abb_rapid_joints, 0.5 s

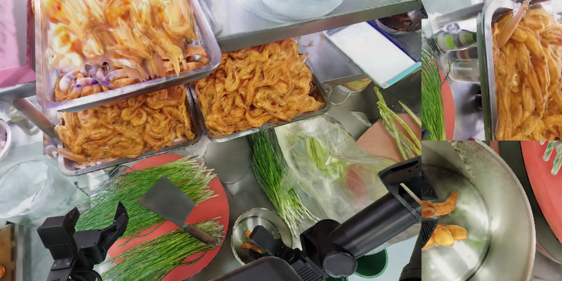R joints 112 -123 -35 -125 -75 -3 -46, 173 -169 61, 32 23 -92, 58 -82 0, 19. L joints 24 21 18 -159 53 71 23, 378 218 338, 81 -15 -57, -17 -99 2, 103. Camera 145 -2 1029, 42 -13 -90, -29 -96 0
T_ROB_R: MoveAbsJ [111.6,-123.0,-35.0,-124.7,-74.9,-2.5,-46.0], vmax, fine, tool0;
T_ROB_R: g_MoveTo 19.2;
T_ROB_L: MoveAbsJ [24.1,21.4,18.3,-159.5,52.8,71.0,22.9], vmax, fine, tool0;
T_ROB_L: g_MoveTo 103.0;

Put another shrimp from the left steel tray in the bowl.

T_ROB_R: MoveAbsJ [105.9,-116.0,-32.0,-133.3,-72.9,2.0,-47.3], vmax, fine, tool0;
T_ROB_R: g_MoveTo 32.2;
